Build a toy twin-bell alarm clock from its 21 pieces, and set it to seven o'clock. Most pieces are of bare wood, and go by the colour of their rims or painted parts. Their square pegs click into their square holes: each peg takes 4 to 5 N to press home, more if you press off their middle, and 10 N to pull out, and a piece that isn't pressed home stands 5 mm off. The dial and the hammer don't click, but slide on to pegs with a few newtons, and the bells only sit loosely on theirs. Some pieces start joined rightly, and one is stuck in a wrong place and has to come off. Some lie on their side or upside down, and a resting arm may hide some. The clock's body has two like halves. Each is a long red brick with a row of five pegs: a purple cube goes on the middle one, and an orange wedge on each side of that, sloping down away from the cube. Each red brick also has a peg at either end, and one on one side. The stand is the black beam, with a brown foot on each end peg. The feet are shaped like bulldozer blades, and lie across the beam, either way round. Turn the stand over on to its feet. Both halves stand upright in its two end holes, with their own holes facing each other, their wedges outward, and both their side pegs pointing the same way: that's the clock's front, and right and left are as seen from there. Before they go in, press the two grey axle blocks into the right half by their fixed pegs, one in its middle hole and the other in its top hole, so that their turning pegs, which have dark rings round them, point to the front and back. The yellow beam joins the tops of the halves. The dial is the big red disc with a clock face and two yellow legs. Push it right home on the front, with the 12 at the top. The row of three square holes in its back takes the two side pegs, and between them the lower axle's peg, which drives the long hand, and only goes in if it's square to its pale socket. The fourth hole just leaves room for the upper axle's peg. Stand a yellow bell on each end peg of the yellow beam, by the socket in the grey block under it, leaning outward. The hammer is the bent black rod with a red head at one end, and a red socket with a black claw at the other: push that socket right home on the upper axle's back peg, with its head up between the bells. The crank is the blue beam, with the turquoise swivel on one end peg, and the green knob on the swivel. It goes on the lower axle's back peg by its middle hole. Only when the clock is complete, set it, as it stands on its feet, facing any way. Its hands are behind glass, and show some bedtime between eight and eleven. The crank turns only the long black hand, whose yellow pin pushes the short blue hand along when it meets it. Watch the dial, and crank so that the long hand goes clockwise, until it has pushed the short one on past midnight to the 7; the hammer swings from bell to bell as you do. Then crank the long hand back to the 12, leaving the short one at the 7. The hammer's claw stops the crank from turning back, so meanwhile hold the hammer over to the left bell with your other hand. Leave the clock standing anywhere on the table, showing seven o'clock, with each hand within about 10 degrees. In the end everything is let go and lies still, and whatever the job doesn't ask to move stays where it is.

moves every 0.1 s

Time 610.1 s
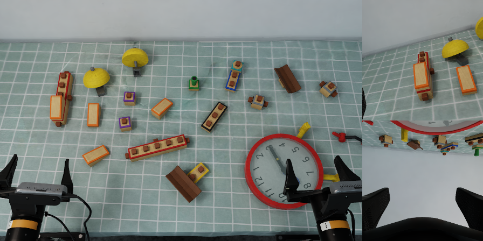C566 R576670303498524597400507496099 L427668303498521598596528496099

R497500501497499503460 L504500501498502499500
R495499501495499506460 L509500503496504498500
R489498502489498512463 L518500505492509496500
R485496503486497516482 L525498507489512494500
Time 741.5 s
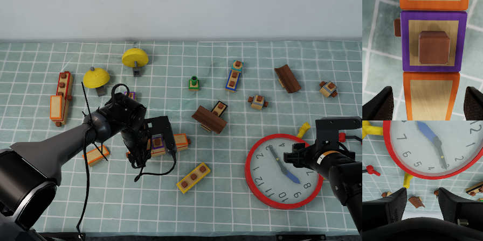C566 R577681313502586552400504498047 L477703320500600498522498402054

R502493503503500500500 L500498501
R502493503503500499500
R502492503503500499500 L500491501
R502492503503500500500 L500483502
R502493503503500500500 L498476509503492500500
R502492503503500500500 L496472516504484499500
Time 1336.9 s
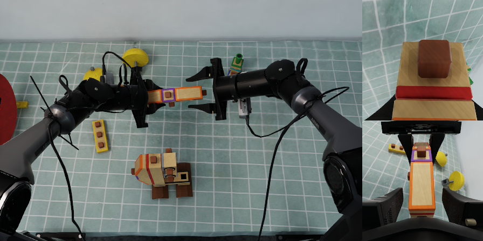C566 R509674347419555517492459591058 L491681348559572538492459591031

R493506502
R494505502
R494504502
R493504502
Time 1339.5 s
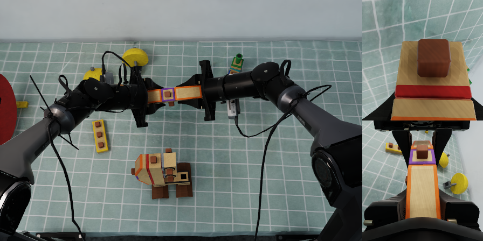C566 R503678349419555517491459591031 L491681348559571539490459591043

L500500499500500500521
L499502498
L499503498
L499502498
L499502498
L495497495
L491491493
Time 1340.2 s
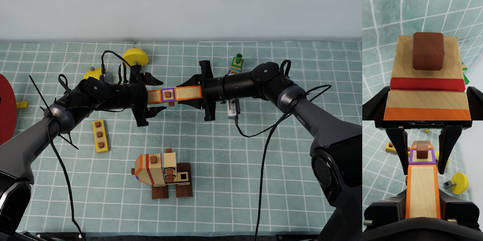C566 R503679349419555517491459591031 L491680348559571539490459590055

L484480486500502500500
L477472480499503501500
L484469467499515504500
L493469458499525507500
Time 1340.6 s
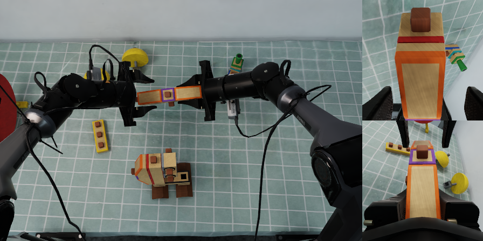C566 R503679349419555517491459591031 L486670343561571535497458591055

L501479453500534508500
L504488452501538508500
L502499456502536507500
L500504461502532505500
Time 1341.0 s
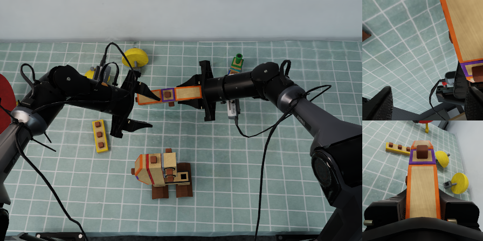C566 R503679349419555517491459591031 L487665329565575510534459585055

L498509469502526504500
L498511474502522503500
L497512480501516502500
L497513484500512502500
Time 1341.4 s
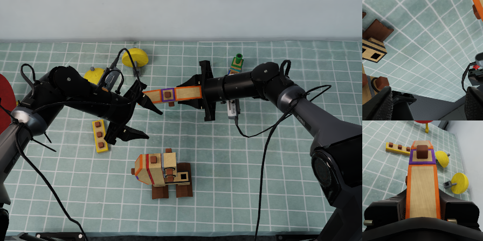C566 R503679349419555517491459591031 L487666322565576500552456574055

R500500498502498499490 L497512488498507501500
R500500497505496498490 L498510491498504501500
R500500495510492496490 L498509493498503501500
R500501494515490494490 L498508494497502501500
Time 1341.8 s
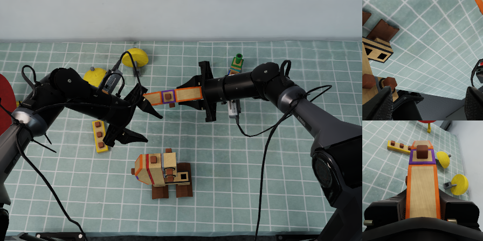C566 R503679348419556517486455588031 L487667321565576498554456571056

R500501491520486492490 L498508494497502501500
R501501490524483490490 L498508495497502501500
R502500490526481489490 L498508495498501501500
R502500490527480489490 L498507495
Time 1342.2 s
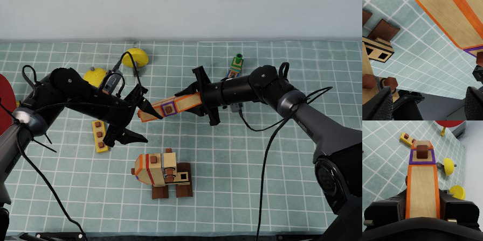C566 R503678344422560515466438570031 L487667321565576497555456571056

R503500490527480489490 L498507495
R503500490526479490490 L499506496
R503499490526479490490 L499506496
R502499489526478490490 L498506496
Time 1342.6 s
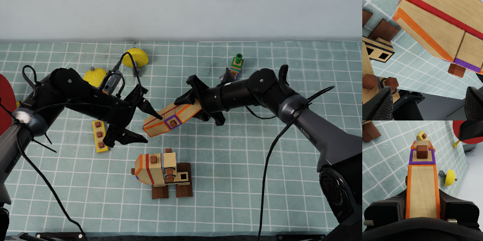C566 R503678339425564514445427540031 L487667321565576497555456571056

R502498488526478490490 L498506496
R503497489526478490490 L498506496
R503497489525477491490 L499506496
R503497488525477491490 L498506496
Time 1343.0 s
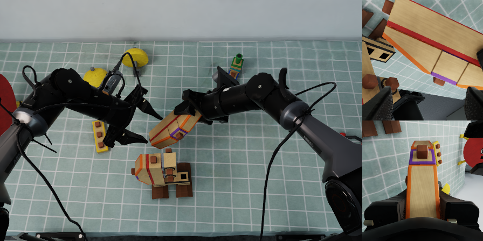C566 R503677334428568511432427505031 L487668321565576497555457572056

R503496487525476491490 L499506496
R504496486524476491490 L499505497
R504495486524475492490 L499505497
R504495485523475492490 L499504497
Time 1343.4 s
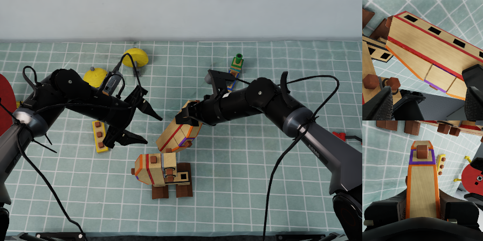C566 R504675329431572511429437468031 L487668320565576496555457572056

R504494484523474492490 L499504498
R504494481522474492490 L499504498
R505494480521473492490 L499504498
R506494479520473492490 L499504498
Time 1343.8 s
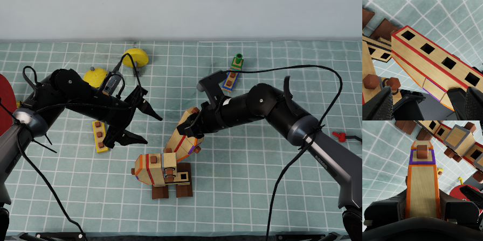C566 R505672322434575508439454436031 L487668320565576496555457572056

R507494478520472492490 L499504498
R508493477519472492490 L499504498
R509493475519471492490 L499503499
R510493474518471492490 L499502499
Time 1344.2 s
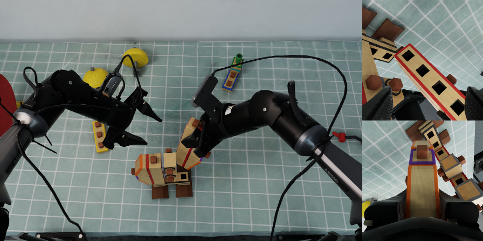C566 R507669314439579504461473412031 L487669320564576496555457572056

R512494473517470492490
R513494473516470492490
R511496476515473492490
R508498478513476493490
